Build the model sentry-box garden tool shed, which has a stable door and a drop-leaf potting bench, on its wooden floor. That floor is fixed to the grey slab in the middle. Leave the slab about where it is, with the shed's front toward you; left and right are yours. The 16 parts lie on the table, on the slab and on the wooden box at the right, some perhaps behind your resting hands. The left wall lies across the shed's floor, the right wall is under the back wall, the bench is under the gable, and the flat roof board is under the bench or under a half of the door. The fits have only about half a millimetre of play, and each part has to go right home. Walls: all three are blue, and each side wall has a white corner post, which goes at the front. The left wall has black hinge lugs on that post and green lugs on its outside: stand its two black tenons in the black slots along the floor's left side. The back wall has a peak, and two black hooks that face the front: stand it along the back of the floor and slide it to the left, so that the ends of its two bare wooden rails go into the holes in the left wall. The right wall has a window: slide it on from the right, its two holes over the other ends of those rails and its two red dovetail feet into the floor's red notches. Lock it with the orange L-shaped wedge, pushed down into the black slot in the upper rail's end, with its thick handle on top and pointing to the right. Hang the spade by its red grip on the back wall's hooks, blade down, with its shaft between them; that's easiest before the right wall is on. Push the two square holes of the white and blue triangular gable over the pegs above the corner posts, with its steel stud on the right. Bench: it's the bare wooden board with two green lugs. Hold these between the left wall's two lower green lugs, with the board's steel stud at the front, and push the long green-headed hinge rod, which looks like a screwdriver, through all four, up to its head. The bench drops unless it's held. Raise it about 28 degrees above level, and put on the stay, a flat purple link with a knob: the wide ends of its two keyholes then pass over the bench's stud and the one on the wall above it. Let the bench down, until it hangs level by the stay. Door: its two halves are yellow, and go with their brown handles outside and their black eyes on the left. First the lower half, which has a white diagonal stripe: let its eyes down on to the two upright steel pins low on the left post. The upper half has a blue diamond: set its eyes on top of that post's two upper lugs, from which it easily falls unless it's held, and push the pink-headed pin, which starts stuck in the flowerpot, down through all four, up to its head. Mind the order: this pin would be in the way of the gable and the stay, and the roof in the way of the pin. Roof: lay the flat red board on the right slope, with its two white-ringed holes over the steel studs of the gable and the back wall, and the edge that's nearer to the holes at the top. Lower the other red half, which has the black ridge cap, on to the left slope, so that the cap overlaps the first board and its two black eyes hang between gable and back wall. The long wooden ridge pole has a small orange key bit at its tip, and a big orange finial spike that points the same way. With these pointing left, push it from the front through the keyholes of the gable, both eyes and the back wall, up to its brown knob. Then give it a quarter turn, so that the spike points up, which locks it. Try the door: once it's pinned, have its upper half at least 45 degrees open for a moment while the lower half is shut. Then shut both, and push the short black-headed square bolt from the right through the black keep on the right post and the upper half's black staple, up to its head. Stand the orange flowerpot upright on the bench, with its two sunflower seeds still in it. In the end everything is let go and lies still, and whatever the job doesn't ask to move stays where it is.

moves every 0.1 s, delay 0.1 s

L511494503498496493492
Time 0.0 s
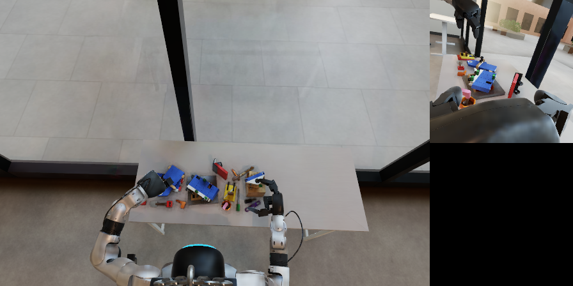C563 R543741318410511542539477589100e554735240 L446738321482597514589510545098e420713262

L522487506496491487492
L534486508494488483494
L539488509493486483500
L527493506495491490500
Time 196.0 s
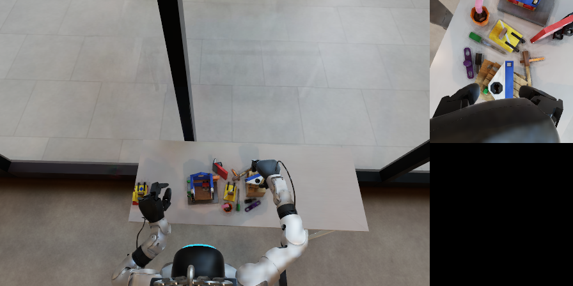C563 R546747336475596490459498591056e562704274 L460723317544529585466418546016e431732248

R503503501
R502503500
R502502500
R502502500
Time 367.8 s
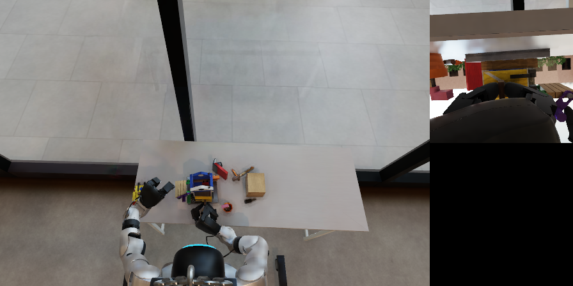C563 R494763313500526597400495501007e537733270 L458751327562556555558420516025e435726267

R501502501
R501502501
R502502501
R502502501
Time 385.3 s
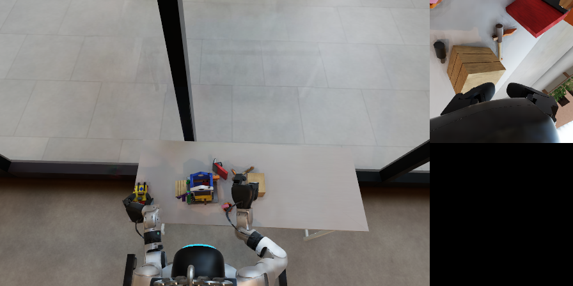C563 R535748331532566568454448572017e553730262 L425766321493550587400499492040e453738257

L497503504
L497503504
L498503505
L498502504
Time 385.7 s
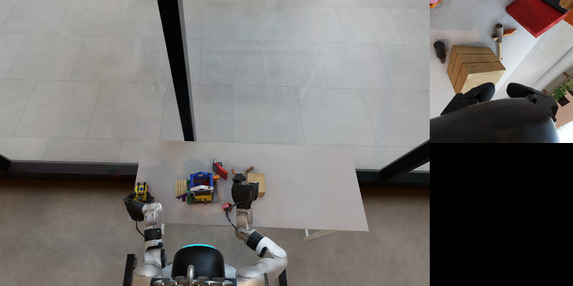C563 R535748331532566568454448572017e553730262 L425768323493550587400499493040e453738259

L498502501
L497500500
L497500500
L498499500
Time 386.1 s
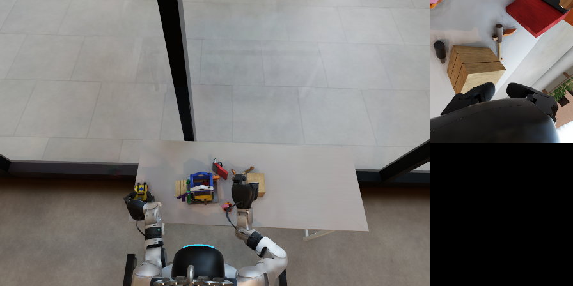C563 R535748331532566568454448572017e553730262 L425768324493550586400499493040e453737260

L498499500
hold
hold
L499499501500500500460
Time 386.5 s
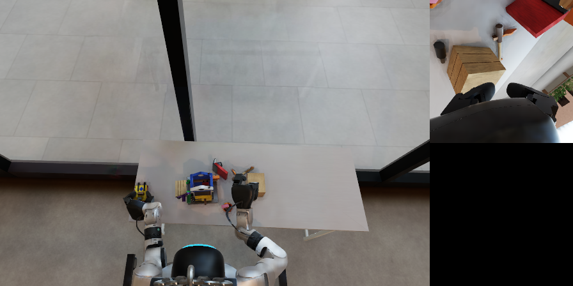C563 R535748331532566568454448572017e553730262 L425768324493550586400499493040e452737260

L500500500500500500460
L500500500500500500470
L500501500500500500481
L500501499500500500481
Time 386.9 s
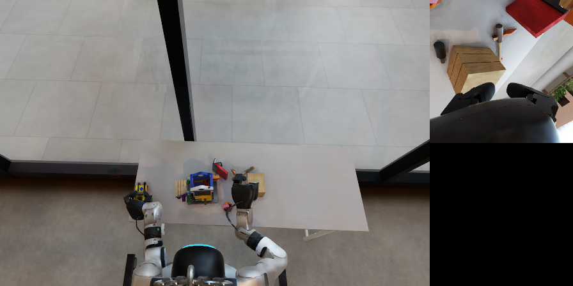C563 R535748331532566568454448572017e553730262 L425768324493550587400498493023e452737260

L500501499500500500481
hold
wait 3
L500496500
L500491500
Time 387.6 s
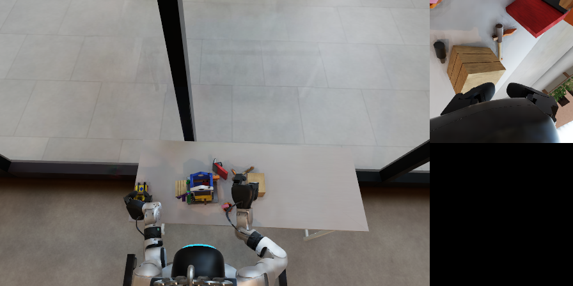C563 R535748331532566568454448572017e553730262 L425768324493549587400498493023e452737260

L500482500
L500476500
L500483501
L500492501
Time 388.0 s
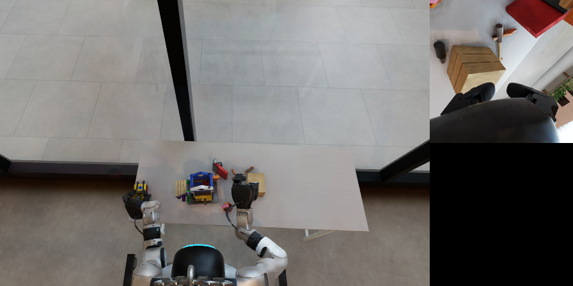C563 R535748331532566568454448572017e553730262 L425762324493550587400498493023e452737260

L500498501
L500497501
L500497501
L500497501
